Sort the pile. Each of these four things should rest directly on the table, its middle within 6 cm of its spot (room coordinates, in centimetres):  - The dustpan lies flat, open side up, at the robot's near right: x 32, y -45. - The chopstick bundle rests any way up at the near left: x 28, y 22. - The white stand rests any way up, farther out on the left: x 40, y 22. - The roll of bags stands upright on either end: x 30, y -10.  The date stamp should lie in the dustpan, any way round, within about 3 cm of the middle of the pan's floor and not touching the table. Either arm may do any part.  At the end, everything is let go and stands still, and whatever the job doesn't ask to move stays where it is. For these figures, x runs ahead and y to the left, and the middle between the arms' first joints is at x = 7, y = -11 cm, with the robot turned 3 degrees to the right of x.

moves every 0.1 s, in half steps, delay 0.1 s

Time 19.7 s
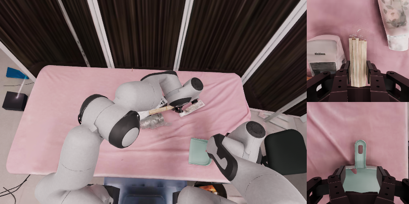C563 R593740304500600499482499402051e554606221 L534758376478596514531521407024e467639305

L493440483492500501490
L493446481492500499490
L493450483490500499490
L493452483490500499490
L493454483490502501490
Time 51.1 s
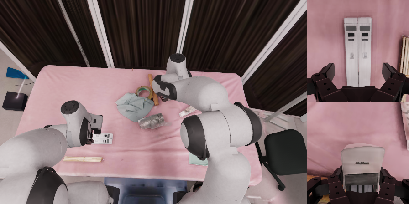C563 R529748391500600500538500407051e548623292 L423747326501600501499501400076e433604244

R500502504
R500502504
R500502504
R498502504
R498502504
R498502504
R498502504
R510502479500492500490
R522502453500484500490
R535500430500478500490
R542496415502474500490
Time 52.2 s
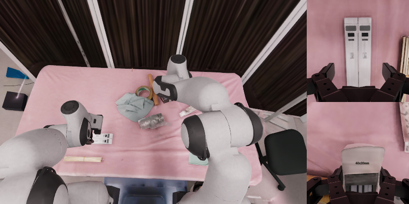C563 R531749387500600498544498410051e549622290 L423747326501600501499501400076e433604244

R545490407504474500490 L527500508500496506500
R543486405504472500490 L553498518499492510500
R543486403504472500490 L578498526499490514500
R541486405506472500490 L592498531497488518500
R541488407506472500490 L594500533497488520500
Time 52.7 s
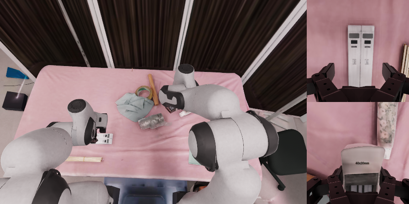C563 R540749372500600497559498419051e552615282 L431746328497600501503501400076e435604246

R541490407506472500490 L594502535497488520500
R541490407506472500490 L592504535497488518500
R541488409506472500490 L590506535495488518500
R539488409506474500490 L590506535495486518500
R539488409506474500490 L590506537497486518500
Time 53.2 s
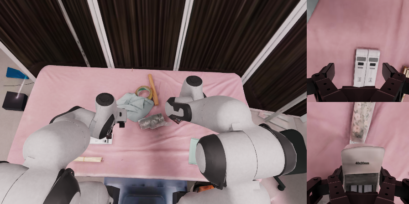C563 R548749356500600497573498432051e555610271 L448744333486599498510499400076e439604252

R539486411506474502490 L591508537497486518500
R539486411506474502490 L593508537497488518500
R539486411506474502490 L593508537497488518505
R541486411506474500490 L595508537497486516505
R541488411506474500490 L595508537499486516505
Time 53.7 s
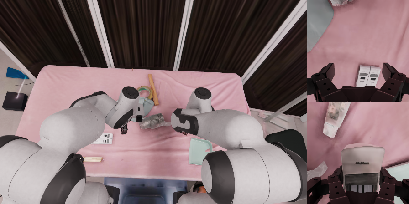C563 R555749340500600496585498447051e556606259 L464744339476597494517498401081e440606263

R541488413508474503490 L593508539499486518500
R541488413508474503490 L593508539499488518500
R541488413508474503490 L595506541499488518500
R541486413508474503490 L595508541499488518500
R540486415508474501490 L595508543501486520500
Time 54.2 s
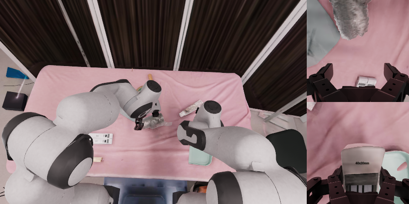C563 R563749325500600496593499463051e557604247 L481743344468594489524497403081e443611278

R540496417508470501490 L597508543501486520500
R540506419508468499490 L597510543502486520500
R533530434508476499490 L597512545502486520500
R528552452504484498490 L595516547502486520500
R514544471508492499490 L567516541503490516500
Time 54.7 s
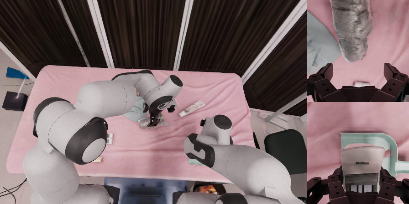C563 R570752311500600496598500478051e560604237 L498742348459590484531497405081e449619291

R503532488506496498490e604512510 L541516535505492510500
R494542498e583510548 L537518535507494509500
R490552505506502500490e548508582 L539514535507494509500
R490562505e510508611 L548512534507494511500
R496554504 L542510529509496509500
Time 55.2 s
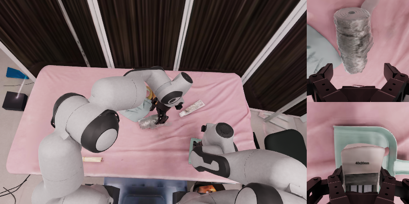C563 R570758309497600500598503480051e569605241 L505744352457588480535496406081e455626299

R506540500498500494490 L540514527509498509500
R508526503498502494490 L534518525510498507500
R507512509 L530516524510498507500
R505506512 L526514526510498505500
R505504514 L524514524510498505500
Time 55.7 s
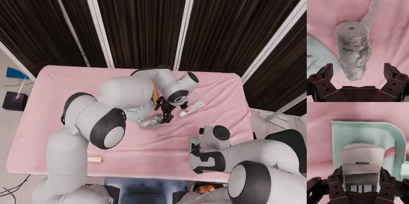C563 R570762308499600499598501482051e568605250 L511747353456587480535496406081e459631302

R503506510 L522512524510498505500
R504506506 L522512524510498507500
R502506502 L522510522510498507500
R502504500 L519508519510498507500
L515506519510498505500
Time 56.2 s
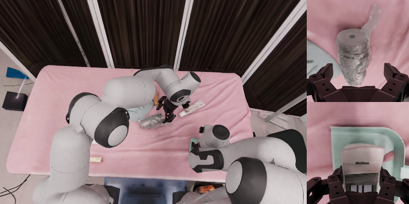C563 R571763309500600499598500480051e567605252 L514748354456587479535496407081e460634304

L509504519510498505500
L507502519512500505500
L505502516512500505500
L505502514510500505500
L507502511508498505500
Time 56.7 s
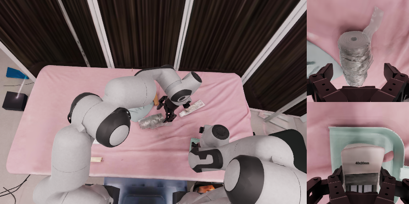C563 R571763309500600499598499480051e566605253 L514748356455587481535498406081e461635304

L508504507
L504504504
hold
hold
L496498502
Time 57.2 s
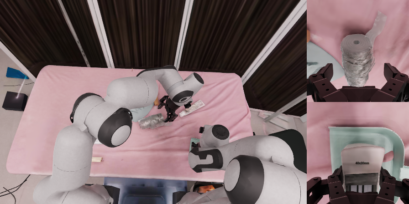C563 R571763309500600499598499480051e566605253 L516749356454587483536501407081e462636305

L498496500
hold
hold
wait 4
R498496498502500500525 L486522493500504500500
R498496498502500500525 L471546490500508500500
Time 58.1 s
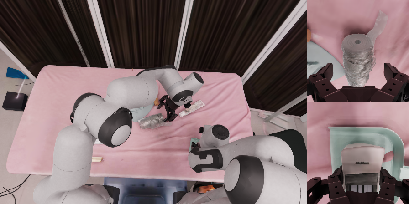C563 R571763309500600499598499480051e567605252 L515749357453587483536501407081e462636305

R498496498500500500525 L459570485500506498500
R496498498500498500520 L451588482500506498500
R494488496500498500508 L455582483
R497480492 L461566485
R498452498 L475542490
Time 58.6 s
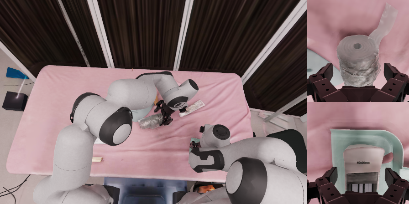C563 R571762310500600500598500480076e568605248 L509761354452586484533501406081e462637306

R500426504 L484524495
R499420510 L490514497
R499406518 L492510497
R501404520 L492510497
R501414516 L492510497
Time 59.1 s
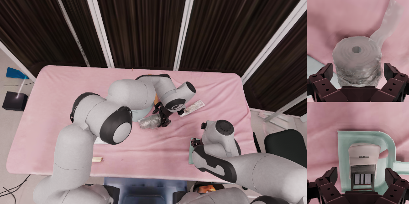C563 R570749312499600500598501480076e574607230 L508763354452586484533501406081e462638307

R501442510 L492510497
R502470502 L492510497
R500492496 L492506497
R502502494494500498500 L492502497
R502506494492500497500 L496498498500498498460
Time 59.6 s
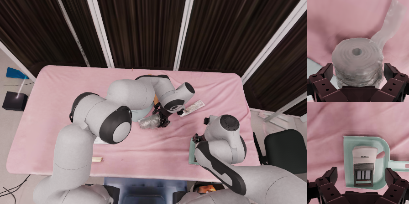C563 R570741313499600502598502480076e577610217 L507765354453587484533501406081e461638307

R502506494492500497500 L498494498500500498460
R502504496494500498500e507498513 L502492498500500500460
Re507498513 L502492496500500500460
R500502504 L502494498500500500460
R502502506 L500496498500500500460
